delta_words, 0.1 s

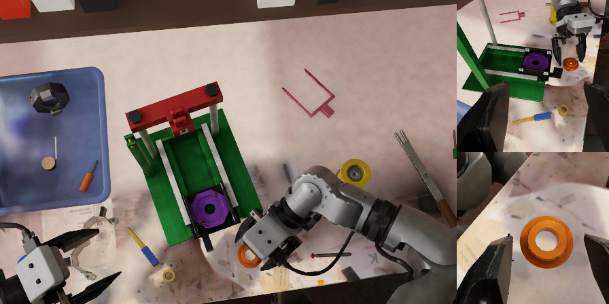R 41 881 74, -52 70 -48, -69 0 73, 57. L -170 702 55, 78 42 46, 51 0 -86, 60. Camera 899, 0 96 27, 100 0 0

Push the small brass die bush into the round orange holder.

R right 1 down 4 near 2 tipaway 0 open 2 L right 0 tipaway 0 open 1
